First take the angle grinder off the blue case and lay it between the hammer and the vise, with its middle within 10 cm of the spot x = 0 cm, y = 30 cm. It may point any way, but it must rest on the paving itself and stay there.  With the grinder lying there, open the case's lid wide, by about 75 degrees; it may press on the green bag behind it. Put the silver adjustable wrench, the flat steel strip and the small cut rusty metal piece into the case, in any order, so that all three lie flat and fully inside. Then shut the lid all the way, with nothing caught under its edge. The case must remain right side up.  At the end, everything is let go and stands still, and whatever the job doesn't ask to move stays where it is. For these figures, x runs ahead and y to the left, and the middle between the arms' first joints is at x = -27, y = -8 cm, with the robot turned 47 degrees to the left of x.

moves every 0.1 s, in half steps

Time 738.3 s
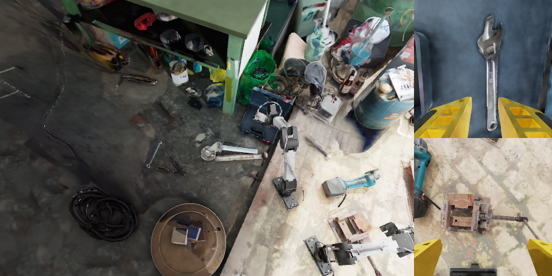C563 R732851289541590517541498409094 L607931499488591540541468585028

L457442359493498508505
L455476336486498508508
L458484332485500511506
L457478335488500512508
L454474338489500514505
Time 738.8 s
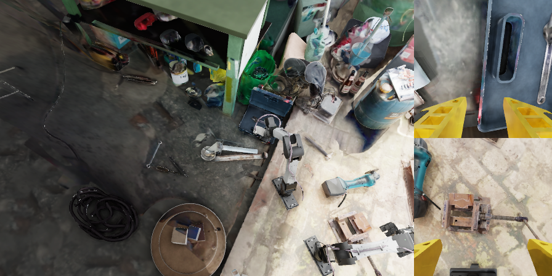C563 R732851289541590517541498409094 L600929465486595529539478589040

L454476336490500516505
L454482336490500516500
L456486333488500517500
L456488333485502516500
L458490332485502516500
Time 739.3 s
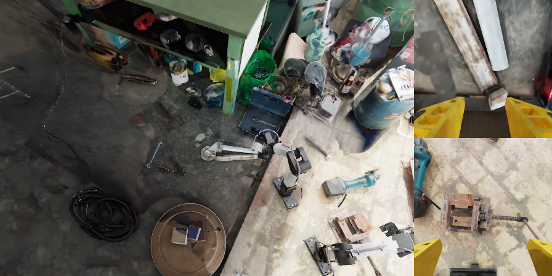C563 R732851289541590517541498409094 L593926432480596521536487592043

L460494327483504515500
L466498335483506515500
L469500347483508515500
L480502384485510511500
L488502415486510508500
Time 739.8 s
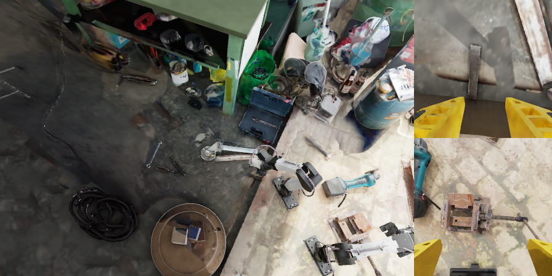C563 R732851289541590517541498409094 L586925404474596513534496594043

L498504453489512505500
L504504470491510504500
L506506480495506503500
L506506480495504503500
L504506480
